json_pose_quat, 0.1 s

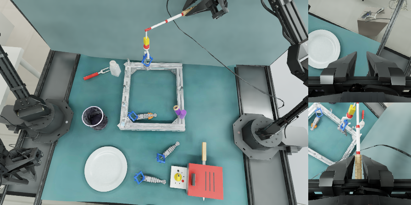R 308 -93 398, -11 69 -72, 76 53 39, 15. L -235 364 215, -52 -23 -82, -41 91 1, 19. Camera -175 -21 802, 36 2 -93, 7 -100 1
{"right": {"position": [0.308, -0.093, 0.398], "rotation": [0.203, -0.369, -0.849, -0.317], "gripper": 0.015}, "left": {"position": [-0.235, 0.364, 0.215], "rotation": [0.291, 0.199, -0.934, 0.059], "gripper": 0.019}}

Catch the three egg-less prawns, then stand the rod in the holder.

{"right": {"position": [0.304, -0.090, 0.408], "rotation": [0.203, -0.360, -0.850, -0.326], "gripper": 0.000}, "left": {"rotation": [0.291, 0.199, -0.934, 0.060], "gripper": 0.020}}
